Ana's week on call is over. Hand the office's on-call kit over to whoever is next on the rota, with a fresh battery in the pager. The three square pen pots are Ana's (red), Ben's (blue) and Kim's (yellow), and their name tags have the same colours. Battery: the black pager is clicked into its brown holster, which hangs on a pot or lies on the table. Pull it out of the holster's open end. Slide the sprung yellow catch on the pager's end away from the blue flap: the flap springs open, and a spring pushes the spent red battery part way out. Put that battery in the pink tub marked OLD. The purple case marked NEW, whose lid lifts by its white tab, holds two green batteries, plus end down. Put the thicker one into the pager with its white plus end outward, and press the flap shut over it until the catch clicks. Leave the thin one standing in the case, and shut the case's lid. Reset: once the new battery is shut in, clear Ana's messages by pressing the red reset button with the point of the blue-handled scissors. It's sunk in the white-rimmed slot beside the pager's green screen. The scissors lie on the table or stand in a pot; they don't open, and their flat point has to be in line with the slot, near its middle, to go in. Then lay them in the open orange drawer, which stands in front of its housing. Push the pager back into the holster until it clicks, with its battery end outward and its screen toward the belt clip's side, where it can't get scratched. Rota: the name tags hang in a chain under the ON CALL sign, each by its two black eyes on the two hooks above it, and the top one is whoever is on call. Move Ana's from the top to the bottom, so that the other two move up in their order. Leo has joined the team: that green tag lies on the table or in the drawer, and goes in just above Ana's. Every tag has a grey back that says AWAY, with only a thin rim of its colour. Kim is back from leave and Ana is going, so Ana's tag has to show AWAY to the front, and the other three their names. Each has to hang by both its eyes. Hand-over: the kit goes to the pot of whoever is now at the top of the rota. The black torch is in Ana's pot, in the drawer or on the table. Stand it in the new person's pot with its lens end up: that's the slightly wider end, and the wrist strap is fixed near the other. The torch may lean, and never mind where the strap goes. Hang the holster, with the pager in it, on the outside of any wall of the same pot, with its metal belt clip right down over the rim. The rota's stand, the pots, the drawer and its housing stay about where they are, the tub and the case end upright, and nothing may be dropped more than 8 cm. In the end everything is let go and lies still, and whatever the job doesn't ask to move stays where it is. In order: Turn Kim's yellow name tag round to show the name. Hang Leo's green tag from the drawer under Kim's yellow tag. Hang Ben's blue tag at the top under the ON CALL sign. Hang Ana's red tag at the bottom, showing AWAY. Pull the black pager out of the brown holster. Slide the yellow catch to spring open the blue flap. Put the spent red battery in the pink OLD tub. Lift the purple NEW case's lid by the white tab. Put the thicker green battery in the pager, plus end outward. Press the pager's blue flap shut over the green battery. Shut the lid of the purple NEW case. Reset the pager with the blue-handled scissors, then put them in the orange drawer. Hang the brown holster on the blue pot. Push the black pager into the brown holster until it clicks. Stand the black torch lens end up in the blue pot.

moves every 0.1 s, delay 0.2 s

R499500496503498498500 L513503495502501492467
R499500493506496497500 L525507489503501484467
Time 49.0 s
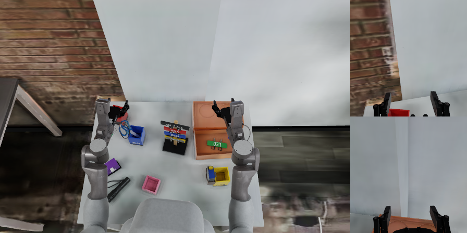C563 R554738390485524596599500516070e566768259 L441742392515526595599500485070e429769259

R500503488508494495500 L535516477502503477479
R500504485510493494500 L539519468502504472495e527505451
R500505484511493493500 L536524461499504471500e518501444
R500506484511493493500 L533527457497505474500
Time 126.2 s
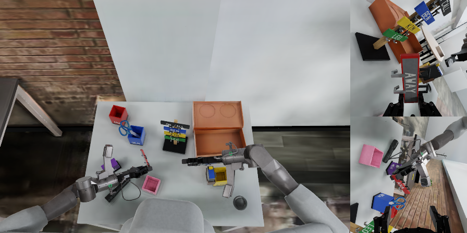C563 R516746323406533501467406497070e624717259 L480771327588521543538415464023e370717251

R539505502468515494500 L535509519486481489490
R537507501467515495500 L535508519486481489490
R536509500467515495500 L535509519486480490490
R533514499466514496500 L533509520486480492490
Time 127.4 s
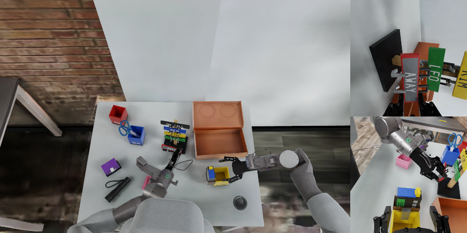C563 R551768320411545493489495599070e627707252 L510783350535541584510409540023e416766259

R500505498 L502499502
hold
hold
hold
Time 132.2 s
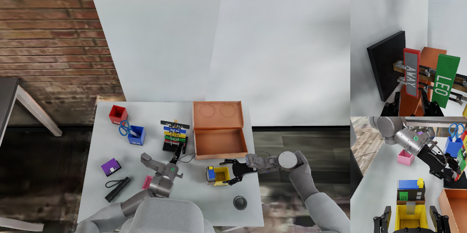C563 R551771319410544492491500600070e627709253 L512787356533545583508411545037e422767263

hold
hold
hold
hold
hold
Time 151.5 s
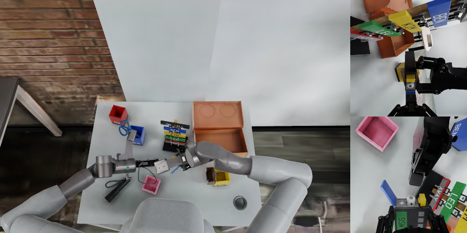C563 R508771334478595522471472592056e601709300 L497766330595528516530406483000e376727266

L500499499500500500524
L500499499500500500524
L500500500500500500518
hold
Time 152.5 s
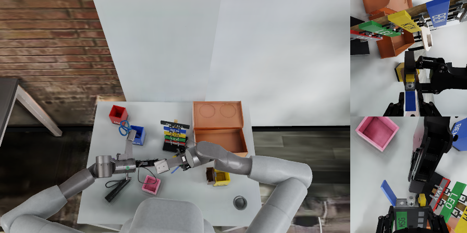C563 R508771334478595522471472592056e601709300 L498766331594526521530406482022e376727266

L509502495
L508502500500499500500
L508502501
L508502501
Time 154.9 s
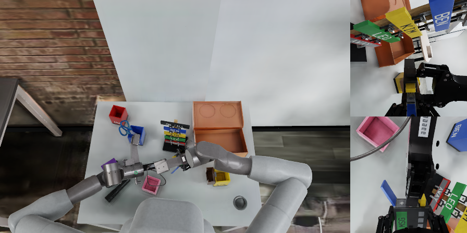C563 R508771334478595522471472592056e601709300 L503768330593524528530406483013e377730265

R506493501500497503490e513490491 L475494491
R512486501500495507490e524489481 L472493492
R528483516509492513490 L468494496504503503490
R537484528516489519490 L468493496508507505490
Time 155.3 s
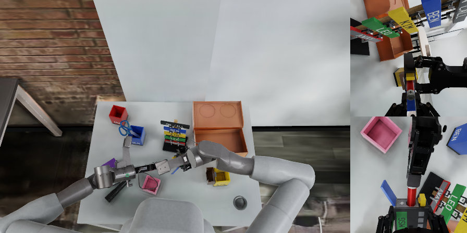C563 R510769333472594520468472590056e606708294 L493765327593524528529406482013e373722260

R537495523513495514490 L476496496515513508490
R528501516509500508490 L483500496521518511490
R518502510507499506490 L487501494522520511490
R518501511507500506490 L488502493522521510490
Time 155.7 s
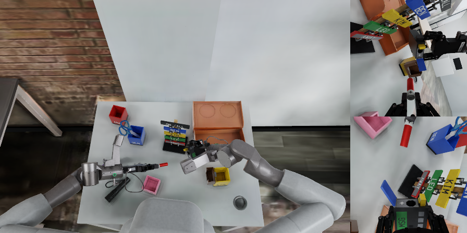C563 R521765343451581532466448578056e620707276 L484764324594530515534416458013e370715257

R520502512507501506490 L490505490522522510490
R520502511507501506490 L491507490522522509490
R521502510507502506490 L491508488522522508490
R522501509506502505490 L492509488522522508490
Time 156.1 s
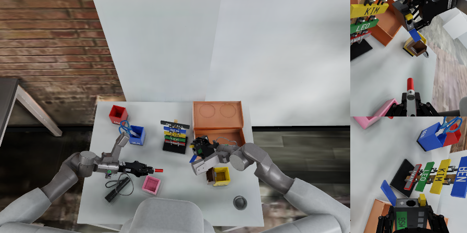C563 R528764348442570542472435571056e624706265 L478767318589545494523444420013e370715260

R522501507505502505490 L493510488522522508490
R521500508506502505490 L494511489522522508490
R522500507505502505490 L496511489522523508490
R522499506504502505490 L497511490522523507490e503506506
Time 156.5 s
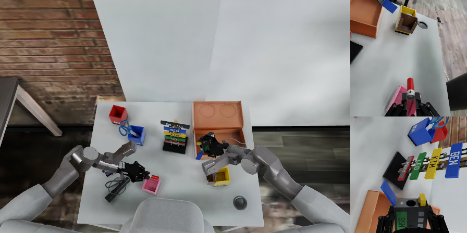C563 R534764350438563548477428565056e626705259 L475772314580558485502472404013e371716262

R521499506504503505490 L499510493521521506490e503506505
R519499505503503504490 L500509495519519506490
R514500503502502503490 L501506496513513504490
R510499502502501502490 L501503497508509502490
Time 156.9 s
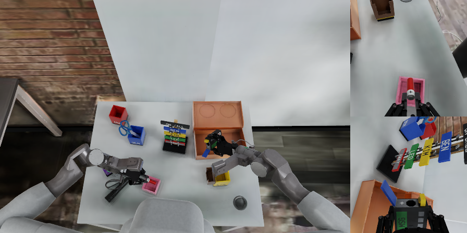C563 R542763353435555553485423561056e627703253 L473778312567572483472503404013e372717264

R505500501 L500502498504505501490
R503500501 L501500498
hold
hold
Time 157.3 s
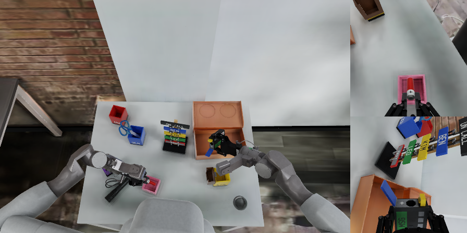C563 R543763353435553554486422561056e627703252 L473778312565574483467508406013e372717265

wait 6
L501508500
L501516500
L501514500
L500512500
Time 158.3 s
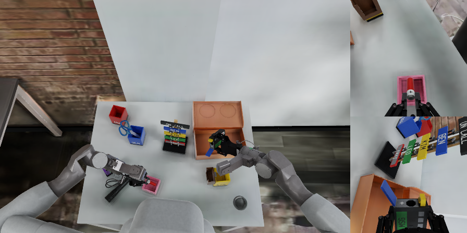C563 R544763353435553554486422560056e627703252 L474781312565574483466509406013e372718266

L500511501
L499512500
L499507500
L499506500
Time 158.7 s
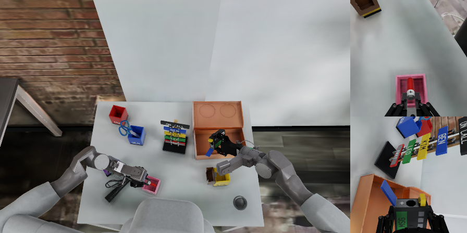C563 R544763353435553554486422560056e627703252 L474785312565574483466508406013e373720266

L500507501
L500509500
L500509500
L499507500
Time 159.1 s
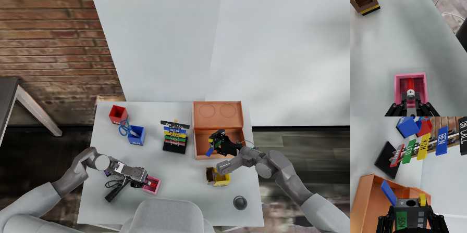C563 R544763353435553554486422560056e627703252 L474787312565574483466508406013e373720266

L499504500
L499502500
hold
hold
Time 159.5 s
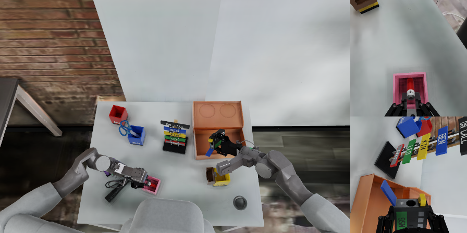C563 R544763353435553554486422560056e627703252 L474789311565574483466508406013e374721266

hold
hold
L500501501500500500514
L500501501500500500511
L500500500500500500509
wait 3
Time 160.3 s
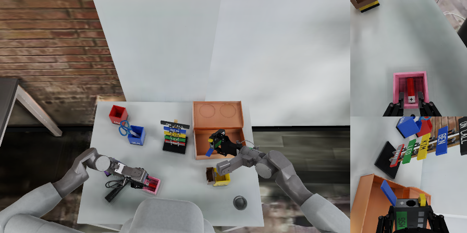C563 R544763353435553554486422560056e627703252 L474789312565574483466508406023e373721266

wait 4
L500491500500500500505
L500482500500500500505
L495471503504500499500
L490465505507501498500
L473473508515501495500
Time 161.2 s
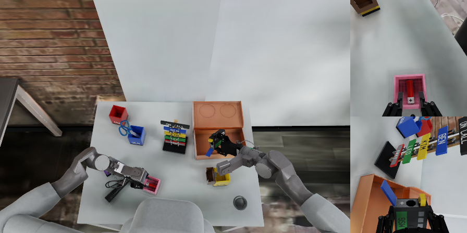C563 R544763353435553554486422560056e627703252 L473781311566574484466511407027e371715262

L458482510523500493500
L447496506524498496500
L448503502523497497500
L451508499521497497500
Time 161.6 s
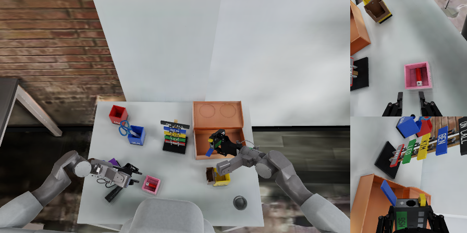C563 R544763353435553554486422560056e627703252 L460774316572569505468540414027e368702251

L452511499519496497500
L456513500518496497500
L459514500517496497500
L464514502518496497500
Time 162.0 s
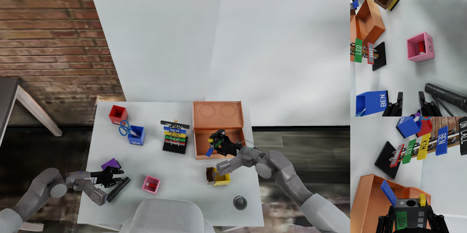C563 R544763353435553554486422560056e627703252 L440777317576557532474570434027e368688240

L466515503519496497500
L473515505519496496500
L479516506518497496500
L490513505514499497500
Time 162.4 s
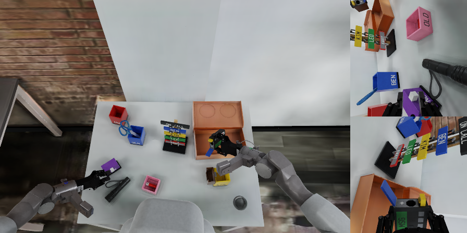C563 R544763353435553554486422560056e627703252 L428781320577540550482588457027e368690241

L497510505509500498500
L500505504505500499500
L500503501
hold
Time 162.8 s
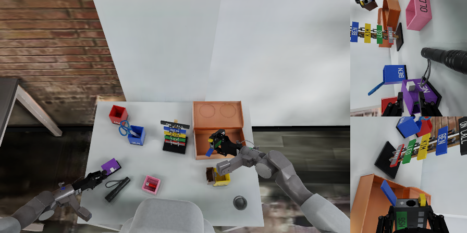C563 R544763353435553554486422560056e627703252 L427783321577532554484593467027e367695244

hold
hold
L505502504
L511504507
L516505510
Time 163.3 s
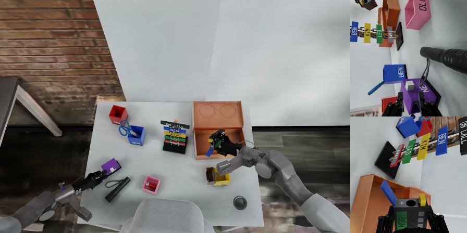C563 R544763353435553554486422560056e627703252 L427784322577533555484593467027e367697245

L517505512
L512499512495497496500
L508494511490495492500
L502488509484494488500
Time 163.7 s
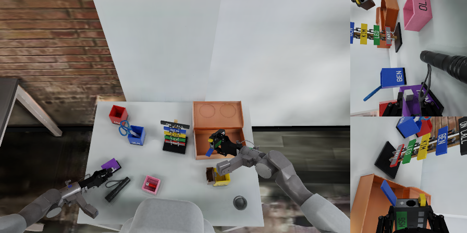C563 R544763353435553554486422560056e627703252 L433786326577533555489592461027e367699246

L497484509480492485500
L492483511479491485500
L491485512479492485500
L490487514479492484500
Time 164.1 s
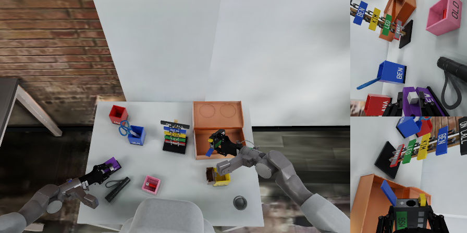C563 R544763353435553554486422560056e627703252 L432782329577533555511578438027e367698246

L489489515480491485500
L488493515480491486500
L488495515479491485500
L487499516479491485500
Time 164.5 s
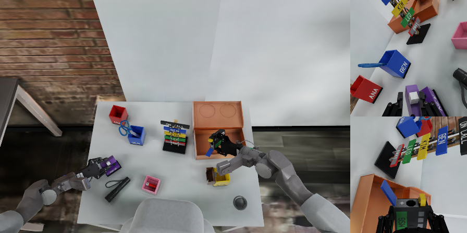C563 R544763353435553554486422560056e627703252 L428778334577532555536549420027e367698245

L488502516479492485500
L489504515481492486500
L490504513483493488500
L494504509488495492500
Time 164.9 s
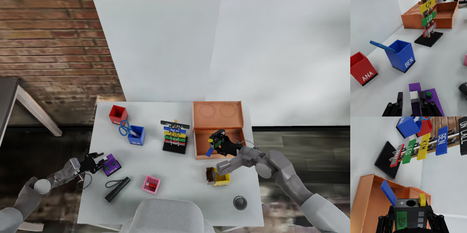C563 R544763353435553554486422560056e627703252 L423779340577532555556508417027e367700247

L496502507493496495500
L498500504497498497500
L499500502
L499499502
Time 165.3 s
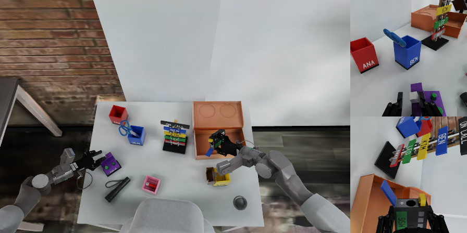C563 R544763353435553554486422560056e627703252 L422780342577532555559496420027e367701248

L500499502
hold
hold
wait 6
L501498498503502502500
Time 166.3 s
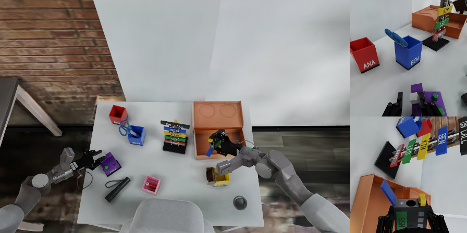C563 R544763353435553554486422560056e627703252 L422780342577532555559497419027e367701248

L502497497505503504500
L495494494505502503500
L489492489504501502500
L484493483502498500500
L484493480500496498500
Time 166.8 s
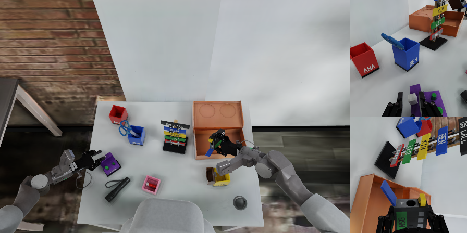C563 R544763353435553554486422560056e627703252 L420777341577531555557504418027e367699246

L495499472498493498500
L506503466498491499500
L516511468496492500500
L518515476495493501500
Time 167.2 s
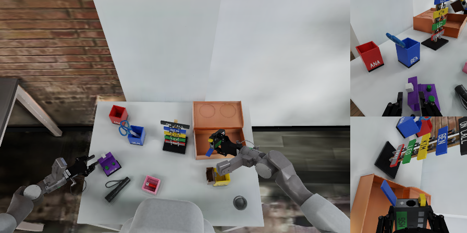C563 R544763353435553554486422560056e627703252 L417776332572529563565504424027e367693242

L514513488496496501500
L508511497496499500500
L502507501
L501502501
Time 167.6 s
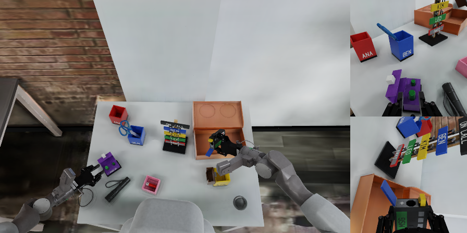C563 R544763353435553554486422560056e627703252 L423781326568534565569500428027e368690241

hold
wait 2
L504504501500500500493
L507508503500500500493
L508510504500500499495
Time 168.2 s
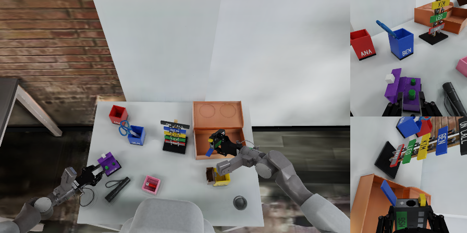C563 R544763353435553554486422560056e627703252 L424782327568534565569500428024e367692242

L506509504
L504509503
L502506501
L501505501
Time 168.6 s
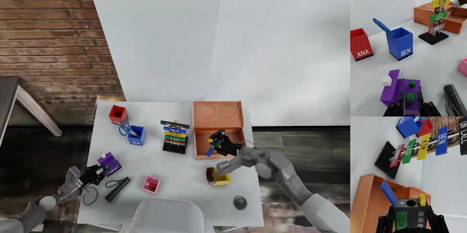C563 R544763353435553554486422560056e627703252 L426785329568533565569500428022e367695244

L502506502
L503507502
L503507502
L502505502
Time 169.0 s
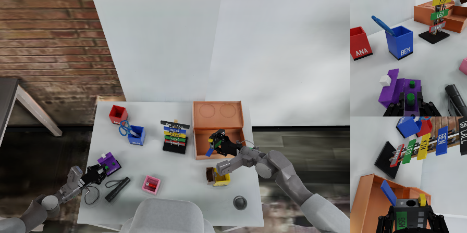C563 R544763353435553554486422560056e627703252 L427786330568533565569500428022e367697245

L500503500
hold
hold
hold
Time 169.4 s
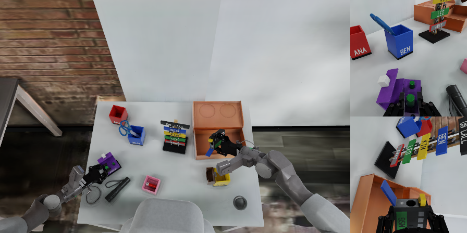C563 R544763353435553554486422560056e627703252 L427788330568533565569500428022e367698245

hold
L500501500500500501495
L500501500500500501495
L500501499500500500495
L500500499500500500495
L500500500500500500495
L500500500500500500495
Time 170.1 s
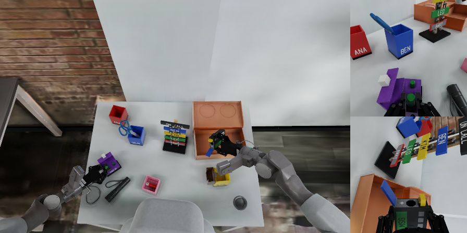C563 R544763353435553554486422560056e627703252 L427788330568534565569500428015e367698245

L500500500500500500495
L500500500500500500495
L500500500500500500495
L500500500500500500508
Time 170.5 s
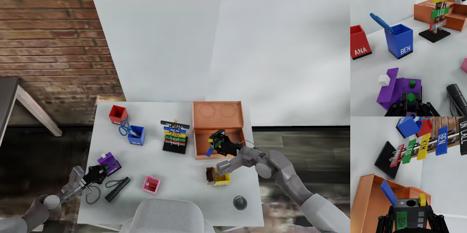C563 R544763353435553554486422560056e627703252 L427788330568534565569500428014e367698245

hold
hold
hold
L500494500
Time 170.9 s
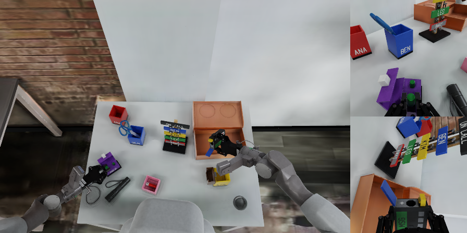C563 R544763353435553554486422560056e627703252 L427788330568534565569500428014e367697245

L500488500
L501480500
L501475501
L504471506496501501500
L507468511492503502500
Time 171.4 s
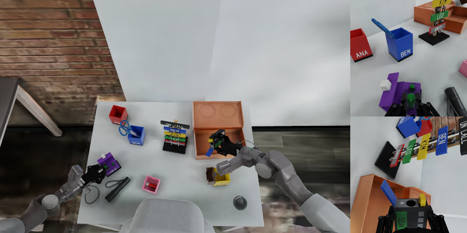C563 R544763353435553554486422560056e627703252 L427782330568534565569500428014e367693243

L519471518488504505500
L528478523484503508500
L539486523485502510500
L544495523486501512500
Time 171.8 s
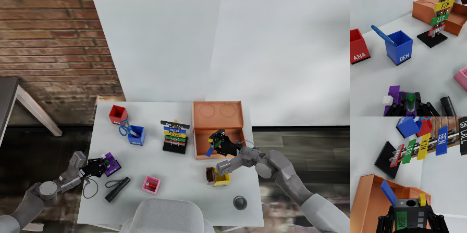C563 R544763353435553554486422560056e627703252 L434774336564556552568489428014e368692242

L549505519487499513500
L551509519488497514500
L548512514489495513500
L543512512492494513500
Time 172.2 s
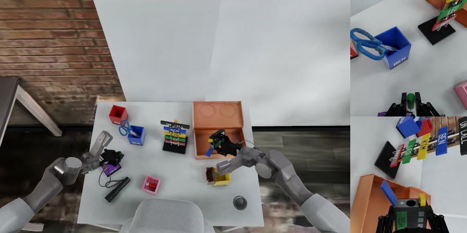C563 R544763353435553554486422560056e627703252 L448779343549577542574489434014e369705253

L531512508493493512500
L525510506495493510500
L514510505497493508500
L509511501498494507500
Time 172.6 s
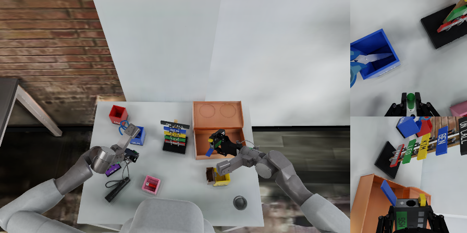C563 R544763353435553554486422560056e627703252 L459785346529588537583496445014e377723272

L503513501499496504500
L504514501e502499505
L502515501502500499500e498496499
L501513503504500498500
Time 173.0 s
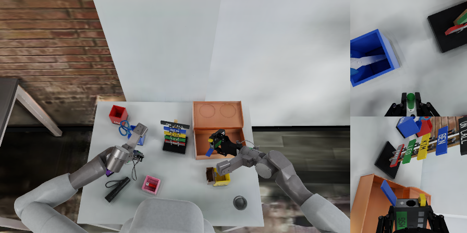C563 R544763353435553554486422560056e627703252 L462791347522590537586500449014e382728278

L501511503505500496500
L502512502506500496500
L501513499505500497500
L501513497504500496500
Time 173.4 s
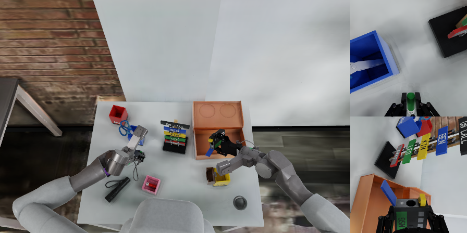C563 R544763353435553554486422560056e627703252 L463794350526585545586501450014e381728276

L500510496503500497500
L499508495
L500504496
L500503497
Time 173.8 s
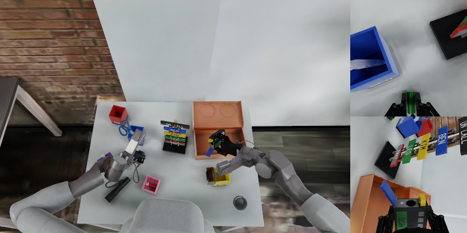C563 R544763353435553554486422560056e627703252 L463797350529582550586500450014e379728273

L500502498
L500502498
L500502498
L500502498
L500501498
hold
L500501499500500500514
L500501499500500500507
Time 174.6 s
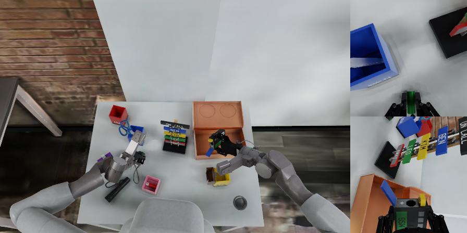C563 R544763353435553554486422560056e627703252 L463798349529582549586500450014e379729273

hold
hold
hold
hold
